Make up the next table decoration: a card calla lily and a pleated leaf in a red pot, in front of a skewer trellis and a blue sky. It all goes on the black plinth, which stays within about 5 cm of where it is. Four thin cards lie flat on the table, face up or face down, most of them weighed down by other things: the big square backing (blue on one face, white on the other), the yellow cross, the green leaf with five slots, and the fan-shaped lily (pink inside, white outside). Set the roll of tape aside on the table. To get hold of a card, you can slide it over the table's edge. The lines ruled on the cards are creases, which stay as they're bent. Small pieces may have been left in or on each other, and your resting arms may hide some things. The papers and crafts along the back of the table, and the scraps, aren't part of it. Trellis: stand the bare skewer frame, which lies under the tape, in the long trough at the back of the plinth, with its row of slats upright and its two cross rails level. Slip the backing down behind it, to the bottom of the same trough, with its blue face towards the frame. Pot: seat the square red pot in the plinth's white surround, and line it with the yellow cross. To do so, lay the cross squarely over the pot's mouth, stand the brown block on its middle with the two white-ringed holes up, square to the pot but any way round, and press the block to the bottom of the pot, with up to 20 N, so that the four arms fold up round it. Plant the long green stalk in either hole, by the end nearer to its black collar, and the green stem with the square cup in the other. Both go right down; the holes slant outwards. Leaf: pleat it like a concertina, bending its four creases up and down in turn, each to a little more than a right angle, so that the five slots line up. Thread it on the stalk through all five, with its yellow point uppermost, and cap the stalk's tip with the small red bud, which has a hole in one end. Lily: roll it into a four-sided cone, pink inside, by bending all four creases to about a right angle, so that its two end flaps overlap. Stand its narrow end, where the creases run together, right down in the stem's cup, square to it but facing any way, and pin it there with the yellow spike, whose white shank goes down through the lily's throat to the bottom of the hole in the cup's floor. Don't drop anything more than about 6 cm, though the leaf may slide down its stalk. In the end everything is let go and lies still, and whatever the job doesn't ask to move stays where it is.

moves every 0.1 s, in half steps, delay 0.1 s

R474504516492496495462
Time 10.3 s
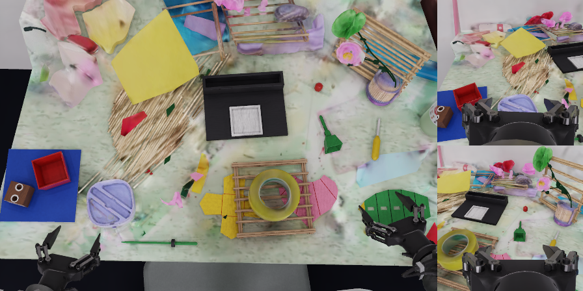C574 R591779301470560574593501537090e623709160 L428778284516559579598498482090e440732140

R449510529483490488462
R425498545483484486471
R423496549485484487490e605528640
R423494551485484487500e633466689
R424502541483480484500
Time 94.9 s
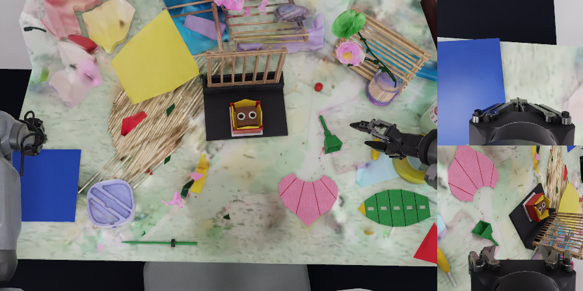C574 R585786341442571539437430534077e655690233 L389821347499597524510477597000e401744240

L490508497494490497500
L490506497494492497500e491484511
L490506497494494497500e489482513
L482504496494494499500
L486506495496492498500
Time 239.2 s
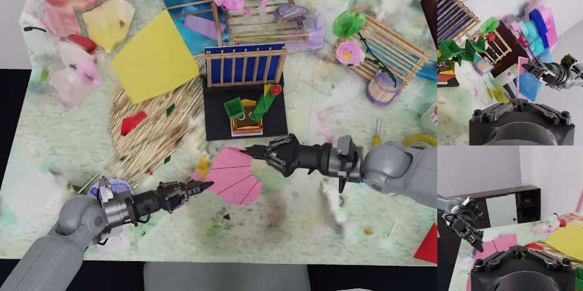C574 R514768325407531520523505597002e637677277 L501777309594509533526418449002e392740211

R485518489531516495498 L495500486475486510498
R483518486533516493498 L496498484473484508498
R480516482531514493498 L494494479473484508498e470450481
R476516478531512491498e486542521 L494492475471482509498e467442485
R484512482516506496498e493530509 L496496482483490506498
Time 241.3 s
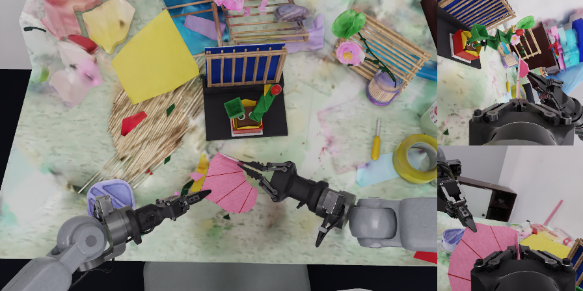C574 R514771319414527544535469588008e641686272 L499776304586529543540410480002e384727206

R512494497
R510496497
R506498501 Le493488507
Le493488507
hold
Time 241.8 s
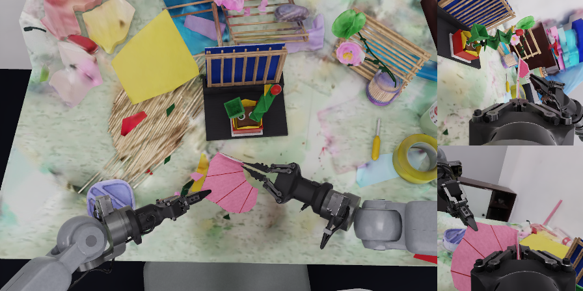C574 R516771318414527544536469588008e643686269 L499775304586528543540410480002e384726206

hold
hold
R515496485491496509505 L498494500512504501498
R529494471484492521505 L496488500524508504498
R540506476476492518500 L492492503528512503498
R536516477473492514500 L491494505526516496498
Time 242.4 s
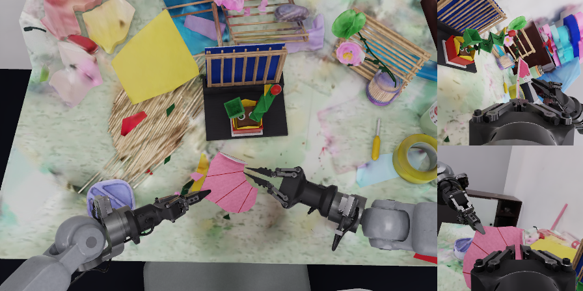C574 R519770312409522535532484593012e645686265 L499773304588523541539415466002e384727207

R530512483473492514500e515510469 L491500509527516494498
R526518480473490512500e512516477 L493502511527516494498
R526518484473490514500 L493502513525516492498
R522522484473488514500 L492502517525516492498
R517526486473486514500 L492504519527516492498
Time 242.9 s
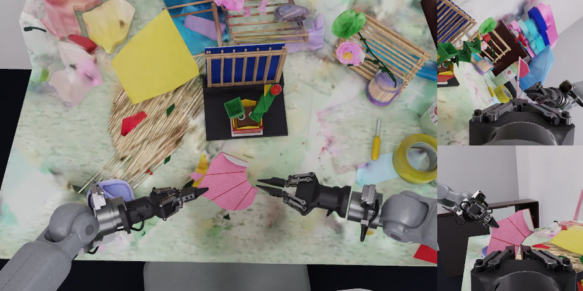C574 R525773307404516521523512597012e646688262 L498772305595508530526424441002e387733212

R515528485473484514500e488530521 L494502520529516493498
R513532489475482512500e488540523 L494502520529514493498
R512532497475486514500 L494500520531514495498
R504536500477482514500 L496500520530514497498
R496536502480480516500 L496496520530512497498
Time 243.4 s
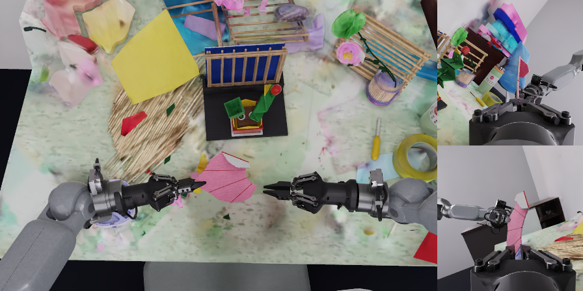C574 R528777305400507506508534594012e643694269 L497771309598497518512440421002e392740219

R494526503489488509500e480552518 L499500514518506500498
R488524501495492506500e492548501 L499502508510502503498
R489514507499496508500 L500500502510502505498e504504500
R487516507499496506500 L500498502510502505498e504504500
R488512503499496506500 L500496502508500503498
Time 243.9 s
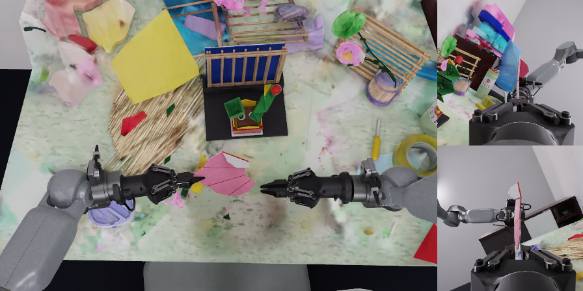C574 R526782307400498496496540591012e637705275 L496771311599496513509452413002e395742223

R490510503499496506500e492534497 L502496500508502503498
R490512503500496504500e495538491 L502498500508502503498
R489510505500496504500 L500496502508502503498
R490510503499496506500 L500496502506500503498
R492506501 L500496504
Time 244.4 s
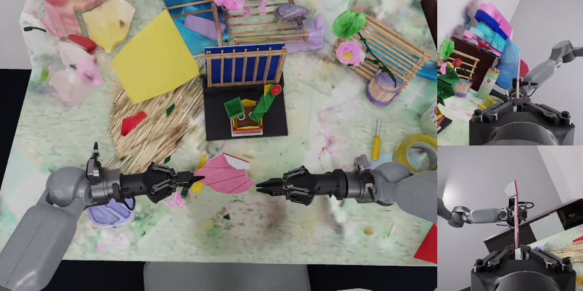C574 R524784308401493492490539591012e634712276 L496770311599497512509457410002e395742224

R496506498e503516490
Re507510487
hold
hold
hold
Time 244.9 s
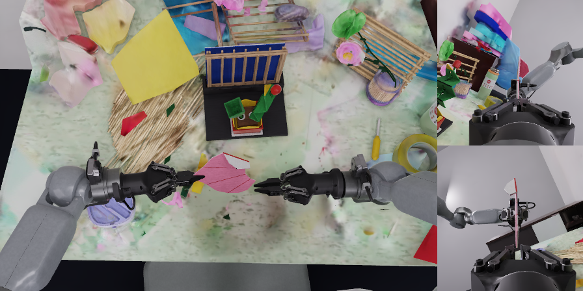C574 R523785307401492492489539591012e634714276 L496770312599497512510458410002e395742224

hold
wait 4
R484500501
R474498500500498498500
R468494495
R478494496e501512492
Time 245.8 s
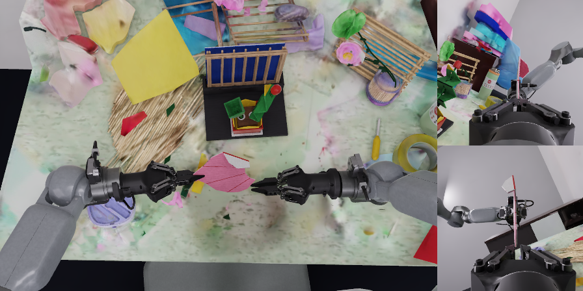C574 R521785308401493492490540591012e633715276 L496770312599498512510458410002e394742224

R482496494e503516488
R484496499
R484496497
R484496497
R482496494
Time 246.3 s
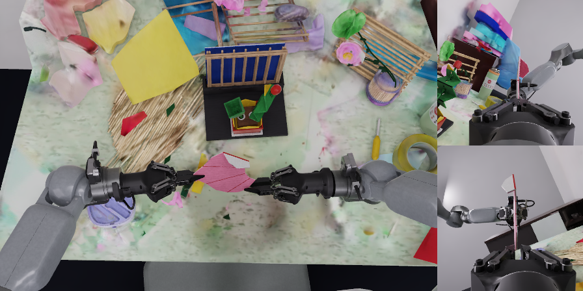C574 R517785308401494492490540591012e633717275 L496770312599498512510458410002e394742224

R482496496e501514490
R484496497e503516486
R492496499502500502487
R498500498500500500487
R500498498500500500493
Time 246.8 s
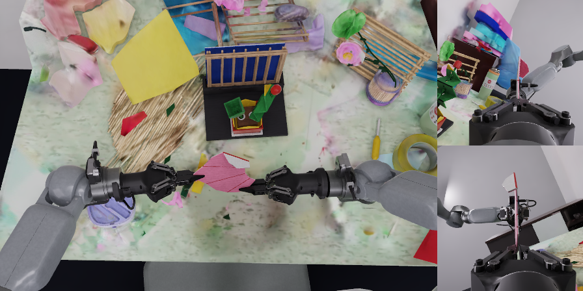C574 R514784307401493491489539591004e633719274 L496770312599498512510458410002e394742224

hold
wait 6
R497504512499510506499 L501496506513502511498
R492506521499522510499 L505494513524504520498
R490508525495528512498 L507492513530504525498
R492508523491528511498 L509492511530504523498
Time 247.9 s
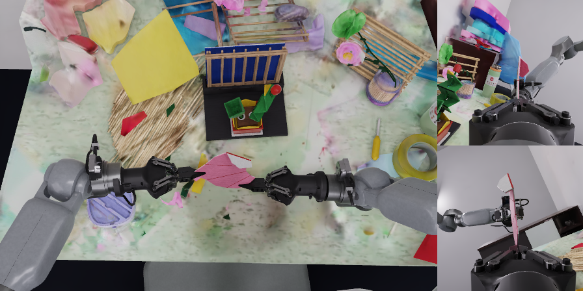C574 R514785310401489501497539592002e633721272 L497769314599505511512470405002e393740225

R494506522485530511498e508538461 L509492507530502523498
R494504520479530510498e510538453 L512494505530500521498
R501500516475528510498 L514492499529498517498
R501498516473526510498 L516492497527498515498
R502496518471524505498 L514492497527496511498
